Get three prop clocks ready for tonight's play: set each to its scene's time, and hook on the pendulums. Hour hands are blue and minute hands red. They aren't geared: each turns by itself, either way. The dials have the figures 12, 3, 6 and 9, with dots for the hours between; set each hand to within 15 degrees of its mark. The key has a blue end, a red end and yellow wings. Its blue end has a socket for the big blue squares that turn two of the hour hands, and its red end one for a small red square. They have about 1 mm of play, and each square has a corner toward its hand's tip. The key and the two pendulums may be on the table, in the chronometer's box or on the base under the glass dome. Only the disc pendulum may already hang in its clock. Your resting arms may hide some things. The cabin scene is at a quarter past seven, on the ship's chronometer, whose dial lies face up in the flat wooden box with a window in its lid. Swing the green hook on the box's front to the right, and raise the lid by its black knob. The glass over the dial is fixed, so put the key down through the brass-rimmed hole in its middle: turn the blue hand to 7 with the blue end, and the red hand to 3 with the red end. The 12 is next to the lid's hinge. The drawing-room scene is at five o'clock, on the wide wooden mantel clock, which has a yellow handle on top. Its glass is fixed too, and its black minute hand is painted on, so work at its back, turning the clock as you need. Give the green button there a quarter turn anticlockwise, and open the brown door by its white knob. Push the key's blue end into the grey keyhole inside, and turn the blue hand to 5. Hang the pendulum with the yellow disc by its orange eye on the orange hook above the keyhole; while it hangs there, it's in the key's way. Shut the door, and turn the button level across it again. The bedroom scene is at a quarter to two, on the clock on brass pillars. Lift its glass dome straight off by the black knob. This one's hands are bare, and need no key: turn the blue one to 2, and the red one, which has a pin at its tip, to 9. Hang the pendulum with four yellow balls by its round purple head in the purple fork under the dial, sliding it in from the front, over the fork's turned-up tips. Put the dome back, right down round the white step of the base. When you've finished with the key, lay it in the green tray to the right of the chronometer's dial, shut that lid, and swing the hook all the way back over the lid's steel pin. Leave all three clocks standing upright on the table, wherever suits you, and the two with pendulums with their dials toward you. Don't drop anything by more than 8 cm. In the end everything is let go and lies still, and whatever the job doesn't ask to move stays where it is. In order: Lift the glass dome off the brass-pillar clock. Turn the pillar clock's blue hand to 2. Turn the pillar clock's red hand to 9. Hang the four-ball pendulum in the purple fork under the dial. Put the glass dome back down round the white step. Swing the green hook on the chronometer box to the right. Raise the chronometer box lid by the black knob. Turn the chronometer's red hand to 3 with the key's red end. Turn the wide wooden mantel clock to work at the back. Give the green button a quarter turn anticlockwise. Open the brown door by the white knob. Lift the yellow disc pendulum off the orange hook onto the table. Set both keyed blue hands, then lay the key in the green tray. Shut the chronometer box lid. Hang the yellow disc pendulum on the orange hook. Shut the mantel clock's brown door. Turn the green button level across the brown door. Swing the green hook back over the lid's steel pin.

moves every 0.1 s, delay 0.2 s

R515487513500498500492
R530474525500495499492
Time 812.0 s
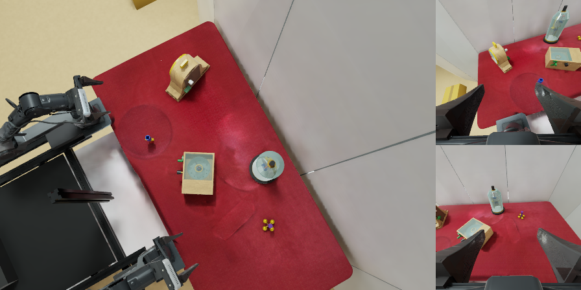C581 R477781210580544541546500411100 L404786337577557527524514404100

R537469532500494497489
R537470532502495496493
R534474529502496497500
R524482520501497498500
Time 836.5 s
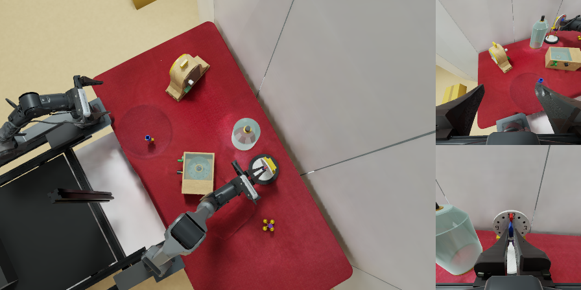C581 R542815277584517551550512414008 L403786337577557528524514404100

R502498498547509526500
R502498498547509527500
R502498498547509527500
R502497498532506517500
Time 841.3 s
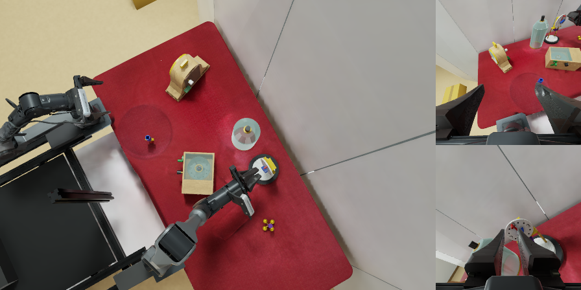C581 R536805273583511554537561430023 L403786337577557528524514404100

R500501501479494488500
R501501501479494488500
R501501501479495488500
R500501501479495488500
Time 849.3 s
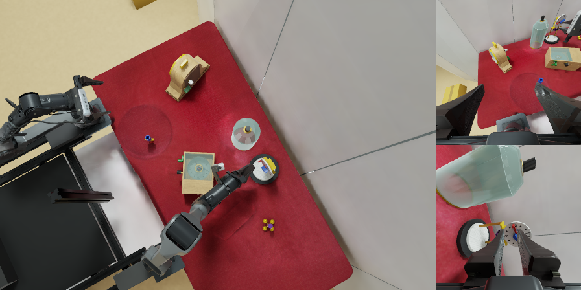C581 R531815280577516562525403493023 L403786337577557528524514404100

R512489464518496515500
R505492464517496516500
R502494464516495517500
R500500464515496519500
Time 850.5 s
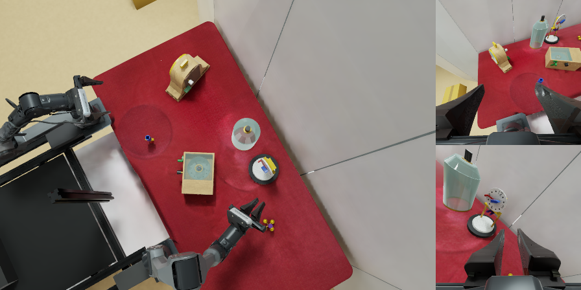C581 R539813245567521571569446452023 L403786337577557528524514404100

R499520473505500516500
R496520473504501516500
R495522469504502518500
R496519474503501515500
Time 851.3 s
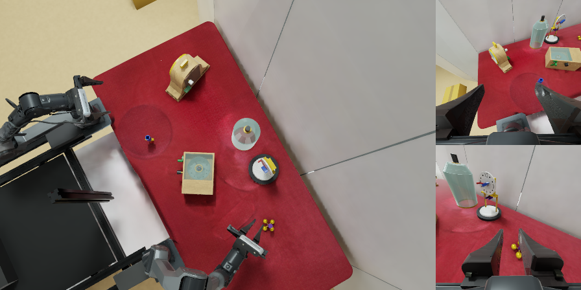C581 R536823225559534573580484442028 L403786337577557528524514404100

R513529482501498509500
R515528484500498508500
R515525490500497506500
R514522494499496504500
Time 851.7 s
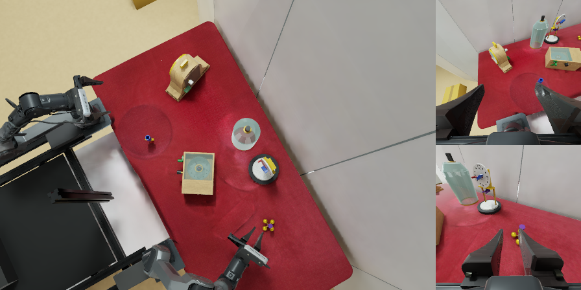C581 R538829219555537575582496443028 L403786337577557528524514404100

R514521496498497502500
R511518498498497502500
R509516498498497502500
R507515499498497502500
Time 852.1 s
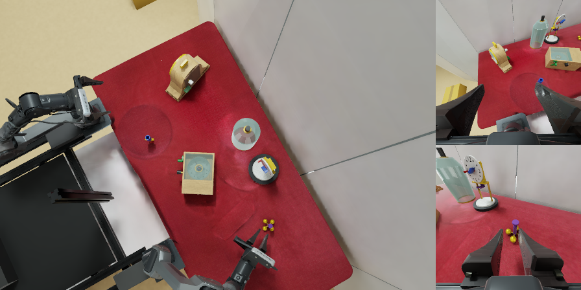C581 R543834218552538576583498444028 L403786337577557528524514404100

R506514499498497501500
R506514499498498501500
R506514499498498501500
R505512499498498501500
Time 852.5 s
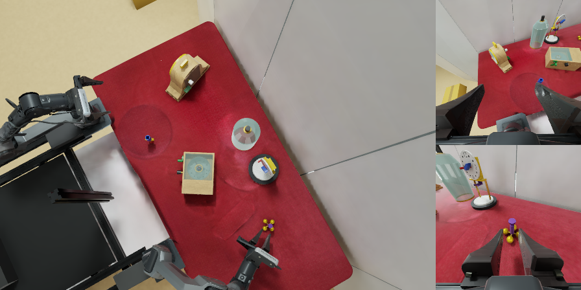C581 R545836218550539578584499446028 L403786337577557528524514404100

R503510499498498501500
R501509499
R500508499
R500508498
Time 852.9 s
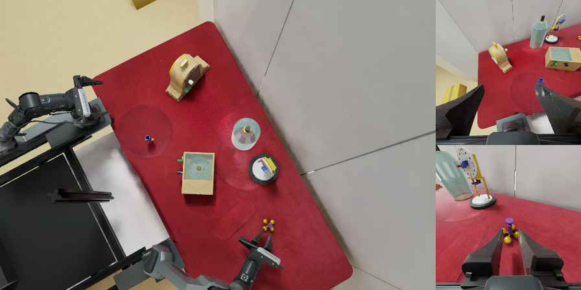C581 R547838218549539578585500447028 L403786337577557528524514404100

R500507498
R500507498
R500506498
R500504499
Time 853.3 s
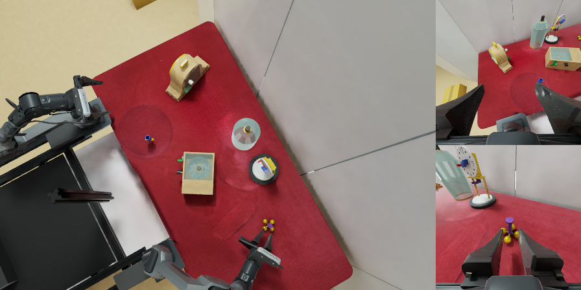C581 R547839218548539578585500447028 L403786337577557528524514404100

R500502499
hold
hold
hold
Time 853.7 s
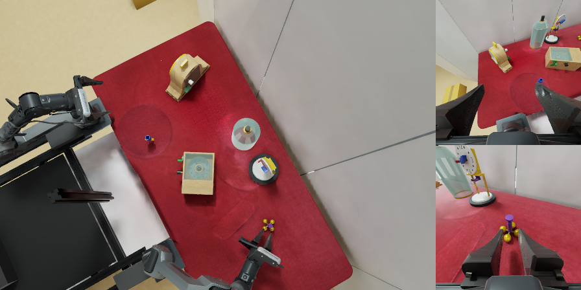C581 R547840218548540578585500448028 L403786337577557528524514404100

R504504506500500500494
R506507511500500500494
R507507512
R508506510
R508505507
R507504506
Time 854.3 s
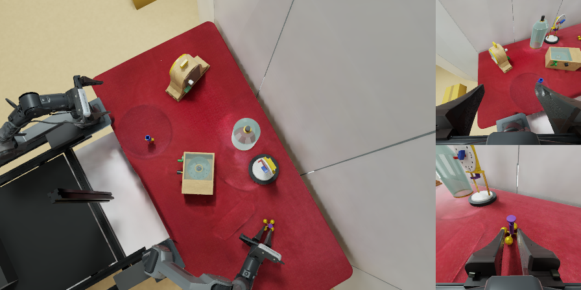C581 R548842221547541579586501449023 L403786337577557528524514404100

R505503504
R505502504
R506503505
R507503505
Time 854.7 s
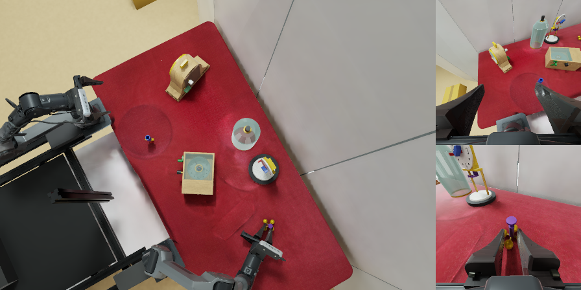C581 R549844223547541578586501449023 L403786337577557528524514404100

R506503505
R505501502
R503500501
R502500500
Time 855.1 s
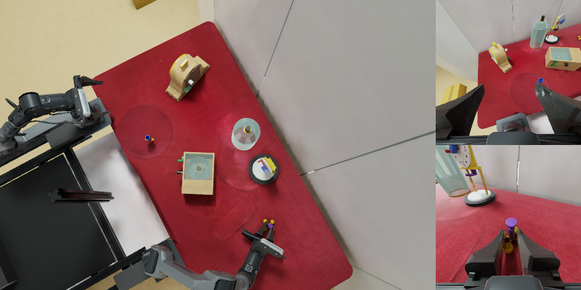C581 R550845225547541578586500449023 L403786337577557528524514404100

R502500500
R502500500
R502500500
hold
hold
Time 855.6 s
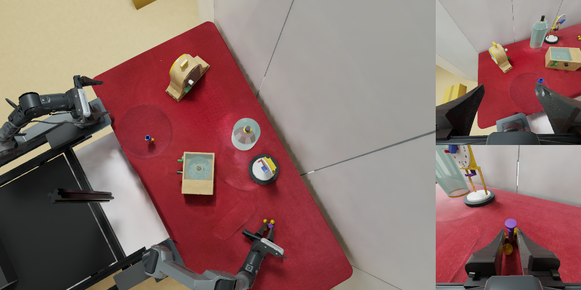C581 R550845225547540578586500448023 L403786337577557528524514404100

hold
hold
R500500500500500500477
R500500500500500500477
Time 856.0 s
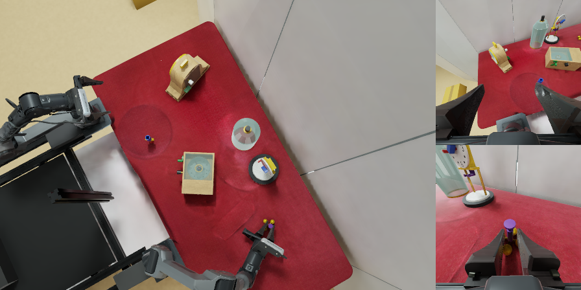C581 R551845225548540578585500448023 L403786337577557528524514404100

R500500500500500500490
R500500500500500500490
R500500500500500500490
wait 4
R499483500
R499465500500500499490
R501458515502502498490
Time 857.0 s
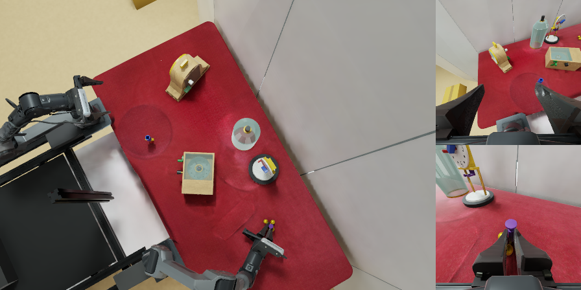C581 R551845225548541578585500448011 L403786337577557528524514404100

R503458531505504496490
R502469542507506497490
R502476544507507497490
R502480540506508497490
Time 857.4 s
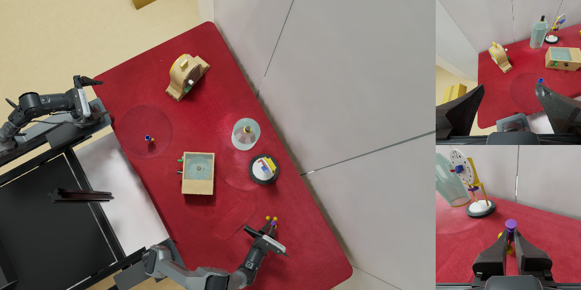C581 R552833232551537577583500445011 L403786337577557528524514404100

R498482539505509497490
R494483539505511498490
R492484538504511498490
R485488534503512500490
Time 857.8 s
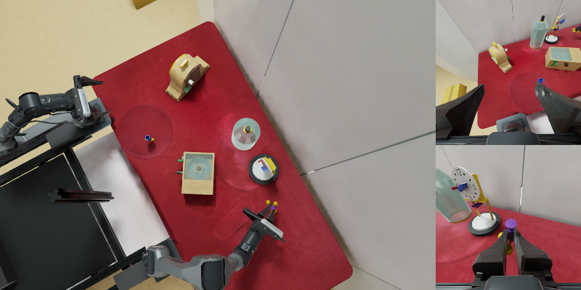C581 R551830245558533575579502438011 L403786337577557528524514404100

R479491530501513501490
R480493522500511501490
R479496520499512501490
R477499522498514501490
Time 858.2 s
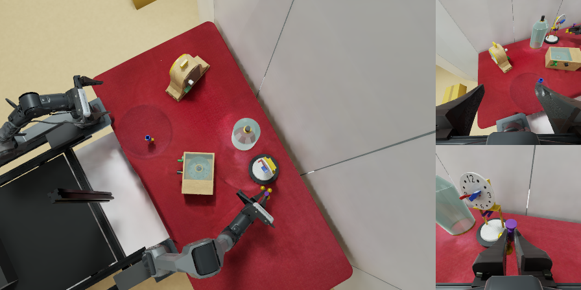C581 R544829259566534566570504428011 L403786337577557528524514404100

R482498516498512501490
R487503516498510500490
R492507516498509500490
R494509517498508500490
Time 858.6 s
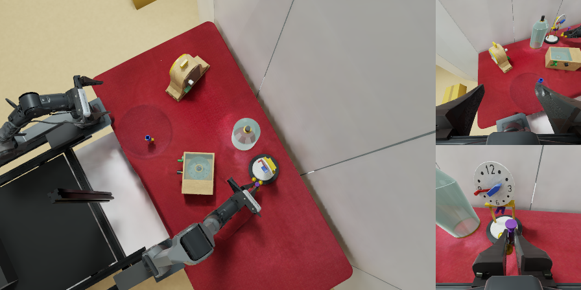C581 R537831265572538557561503421011 L403786337577557528524514404100

R496509516498507500490
R499506513499506499490
R504502510500504499490
R508498509
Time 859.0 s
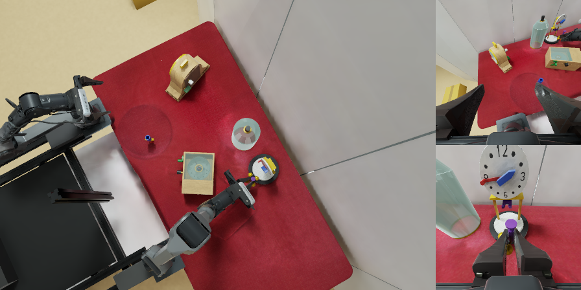C581 R534836270576542549554500416011 L403786337577557528524514404100

R510496508
R509495509
R509496508500500498490
R509496508
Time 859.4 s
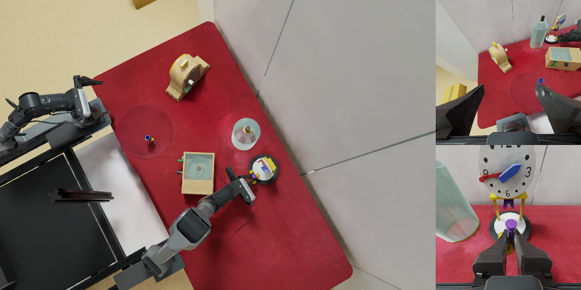C581 R536836272577542547552500415011 L403786337577557528524514404100

R508496507
R505496506
R503495504
R502495503
